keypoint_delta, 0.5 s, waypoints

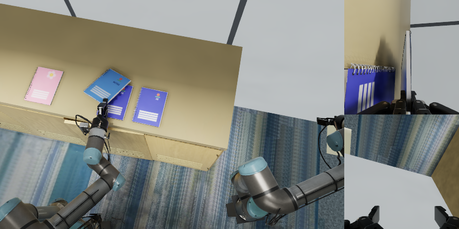R 783 1349 475, -7 88 47, -99 -2 -10, 87. L -329 1282 541, 7 23 97, 4 -97 23, 9. Camera 1753, 0 94 35, 100 0 0

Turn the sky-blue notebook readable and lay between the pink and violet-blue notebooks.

R500500500505500500496500500 L421490496409503487410486490
